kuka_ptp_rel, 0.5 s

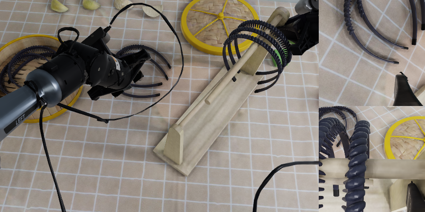R joints -4 126 -118 50 66 -77, 544 -187 194, 42 67 -62, 86 -52 2, 11. L joints -21 105 -79 -4 35 -56, 438 112 111, 47 -23 -85, 48 -74 47, 24. Camera 6 0 753, 50 6 -86, 12 -99 0

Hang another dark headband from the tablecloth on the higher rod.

R: GRIP(6.3)
L: PTP_REL {A1 3.64, A2 7.57, A3 -12.79, A4 -1.66, A5 15.37, A6 -12.85}
L: GRIP(24.0)
